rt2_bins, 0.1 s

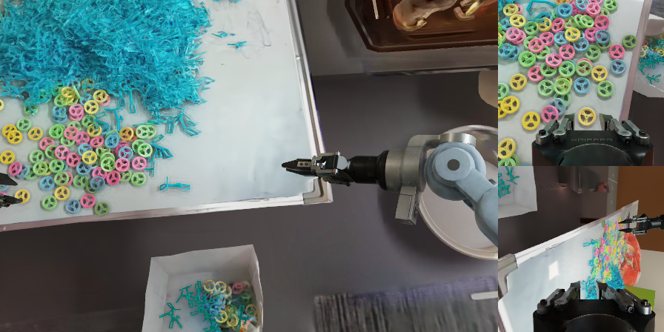R 498 -77 100, 28 86 -43, 3 44 90, 23. L 529 449 33, 9 -34 -94, -97 -26 0, 37. Camera 134 39 1158, 33 -4 -94, -11 -99 0

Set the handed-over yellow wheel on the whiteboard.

0 128 128 128 128 128 128 200 128 128 126 128 128 128 164
